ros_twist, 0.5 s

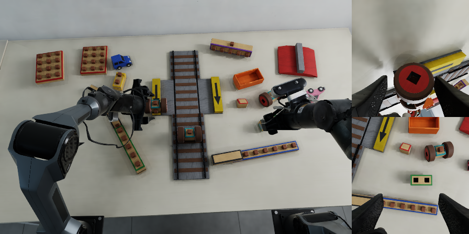R 284 -264 159, 40 10 -91, 30 -95 2, 87. L 397 113 37, 33 -48 -81, 92 -1 38, 75. Camera -25 34 827, 43 -1 -90, -3 -100 0

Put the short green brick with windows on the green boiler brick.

right_twist: {linear: {x: 0.039, y: -0.029, z: -0.091}, angular: {x: -0.04, y: 0.23, z: -0.01}}
right_gripper: {position: 0.087}
left_twist: {linear: {x: -0.017, y: 0.012, z: 0.038}, angular: {x: 0.00, y: 0.00, z: 0.00}}
left_gripper: {position: 0.076}
